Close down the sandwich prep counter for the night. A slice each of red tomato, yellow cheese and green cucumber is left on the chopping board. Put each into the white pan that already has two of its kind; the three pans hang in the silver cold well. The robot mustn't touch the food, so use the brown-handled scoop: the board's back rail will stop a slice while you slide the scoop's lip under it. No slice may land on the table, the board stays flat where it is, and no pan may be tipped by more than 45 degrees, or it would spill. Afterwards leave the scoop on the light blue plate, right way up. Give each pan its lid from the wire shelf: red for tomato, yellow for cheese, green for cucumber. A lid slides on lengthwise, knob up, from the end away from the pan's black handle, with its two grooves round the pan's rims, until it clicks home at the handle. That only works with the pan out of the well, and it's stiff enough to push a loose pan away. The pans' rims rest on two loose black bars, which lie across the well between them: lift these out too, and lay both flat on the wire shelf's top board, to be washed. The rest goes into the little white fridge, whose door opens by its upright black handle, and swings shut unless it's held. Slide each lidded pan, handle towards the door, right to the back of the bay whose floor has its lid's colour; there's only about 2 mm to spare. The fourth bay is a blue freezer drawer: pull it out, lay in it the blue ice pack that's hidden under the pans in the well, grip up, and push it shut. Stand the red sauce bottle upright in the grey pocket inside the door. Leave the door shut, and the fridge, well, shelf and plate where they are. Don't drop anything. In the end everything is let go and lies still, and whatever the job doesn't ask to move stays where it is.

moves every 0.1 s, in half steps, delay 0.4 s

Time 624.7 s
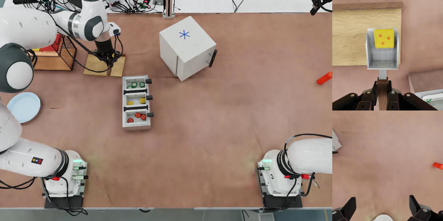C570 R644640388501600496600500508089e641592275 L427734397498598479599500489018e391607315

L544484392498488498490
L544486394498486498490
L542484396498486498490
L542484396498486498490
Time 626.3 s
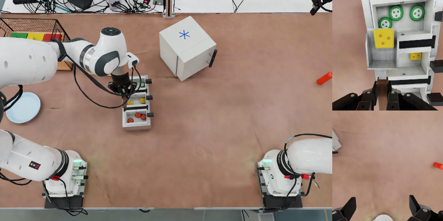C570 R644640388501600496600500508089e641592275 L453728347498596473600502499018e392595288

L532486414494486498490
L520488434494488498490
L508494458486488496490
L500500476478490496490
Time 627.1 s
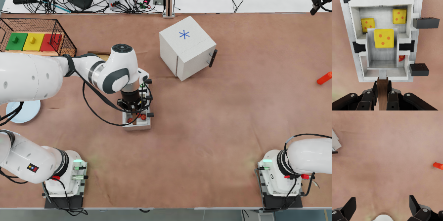C570 R644640388501600496600500508089e641592275 L464728326500595468600502505018e393594283

L510482516450496494490
L512478516450496494490
L514476516450496492490
L514474516452496494490
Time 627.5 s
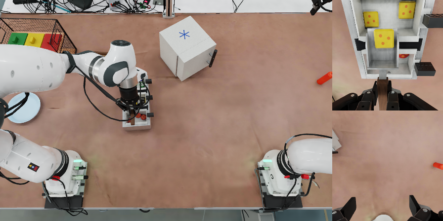C570 R644640388501600496600500508089e641592275 L462729326501589455600503506018e394596289

L514480510464496494490
L514484504476496494490
L514486496486496496490
L510482488490496496490
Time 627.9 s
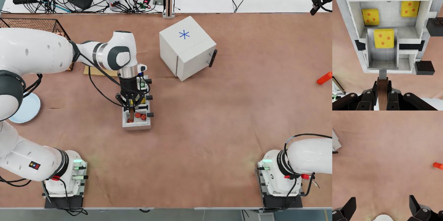C570 R644640388501600496600500508089e641592275 L462727329502578437600503506018e397600301

L508478486492496496490
L506478486494496496490
L502484492
L498488496
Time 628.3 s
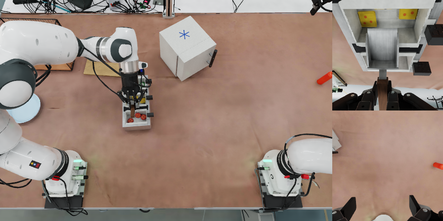C570 R644640388501600496600500508089e641592275 L462727332503571429600503506018e399605309

L496492496
L498494496
L498498496
L498502496
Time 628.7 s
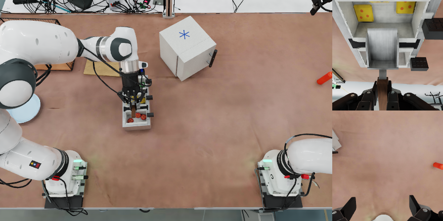C570 R644640388501600496600500508089e641592275 L464726330505569427600501508018e399605309

L496504496
L496504496
L496504498
hold
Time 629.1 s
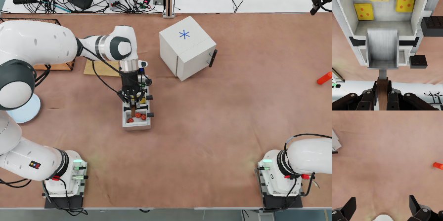C570 R644640388501600496600500508089e641592275 L464724330505569428600501508018e399604308

hold
hold
hold
hold
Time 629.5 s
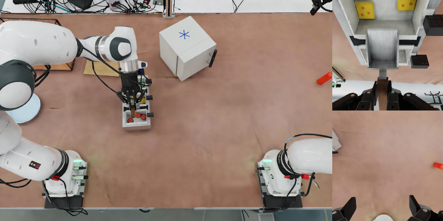C570 R644640388501600496600500508089e641592275 L463725330505568427600501508018e399604308

hold
hold
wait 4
R474510496502492502500 L500474492516500502490
R446522492504486506500 L498448482532500504490
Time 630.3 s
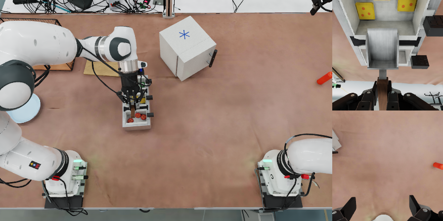C570 R644640388501600496600500508089e641592275 L463725330505569428600501508018e399603307

R422532486506478508493 L472444486538492508490
R406540482510474510493 L444448490538484512490
R402540474510472512490 L414470502530478516490
R404540470512472514500 L398494514520474516490
R406538468512472514493 L390512526514472516490
R410538468512474514500 L390522534510472516490
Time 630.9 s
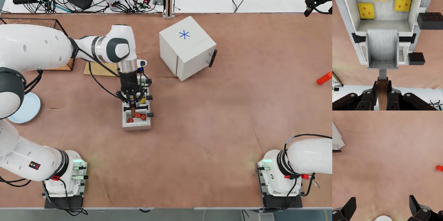C570 R637643389500600497599501513086e641592274 L463720330506576436600500510018e396600299

R410540468510474514493 L394522536510472518490
R408540468510474514500 L396520534510474518490
R408540470510472514493 L398514534510474518490
R408540472510472514500 L396512532510474518490
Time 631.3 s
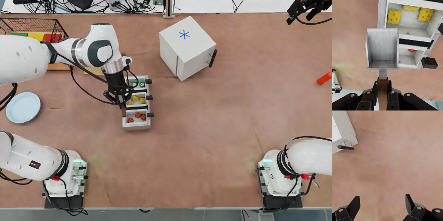C570 R623648387496600501596504526077e640592270 L451718331511583445597503523018e389594286

R408538472510472514493 L396510532510474520490
R410538472510474514500 L394510532510474520490
R410536472510474514493 L396510532510474520490
R410536470512474514500 L396510532510474518490
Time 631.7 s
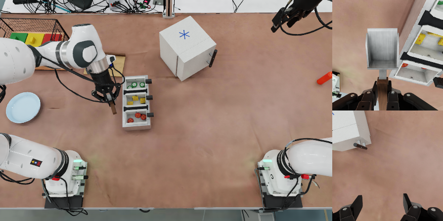C570 R610654385490599503592507539070e640592266 L437721336515585450593506537018e385593282

R410536470512474514493 L394508530510474518490
R412536470510474514500 L394508528510474518490
R412534470510472514493 L392508526510474520490
R412534472510472514500 L392508524510474520490
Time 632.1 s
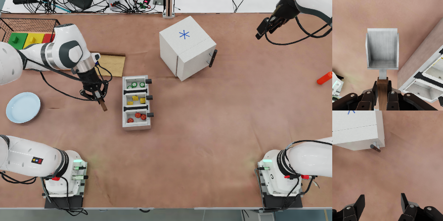C570 R596659382485599505586510550063e640592264 L423724340517588455586510550018e382592279

R412534474510474514492 L392508522510474520490
R412536474510474514500 L392508522508472518490
R410536476510474512492 L392506520508472518490
R410538478508474512500 L392506518508472518490
